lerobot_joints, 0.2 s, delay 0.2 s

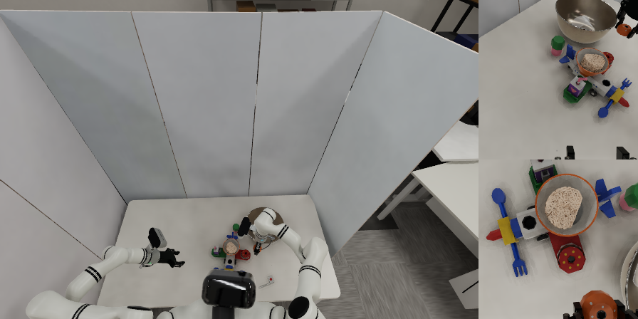R joints 54 94 -115 -78 -119 -96 -198, 349 -161 128, 0 3 -100, 92 -39 -1, 42. L joints -12 -52 116 106 74 50 -142, 292 215 194, 21 -53 -82, -83 -54 13, 53. Camera -84 -34 1295, 66 -4 -75, -4 -100 1
{"right_j1.pos": 54.1, "right_j2.pos": 93.8, "right_j3.pos": -115.5, "right_j4.pos": -77.5, "right_j5.pos": -119.0, "right_j6.pos": -95.5, "right_j7.pos": -198.4, "right_grip.pos": 70, "left_j1.pos": -12.4, "left_j2.pos": -52.0, "left_j3.pos": 116.4, "left_j4.pos": 106.3, "left_j5.pos": 73.5, "left_j6.pos": 49.9, "left_j7.pos": -141.5, "left_grip.pos": 90}

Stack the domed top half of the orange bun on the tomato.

{"right_j1.pos": 58.3, "right_j2.pos": 103.7, "right_j3.pos": -119.0, "right_j4.pos": -67.1, "right_j5.pos": -123.5, "right_j6.pos": -88.0, "right_j7.pos": -198.1, "right_grip.pos": 41, "left_j1.pos": -12.4, "left_j2.pos": -52.0, "left_j3.pos": 116.4, "left_j4.pos": 106.3, "left_j5.pos": 73.5, "left_j6.pos": 49.9, "left_j7.pos": -141.5, "left_grip.pos": 91}
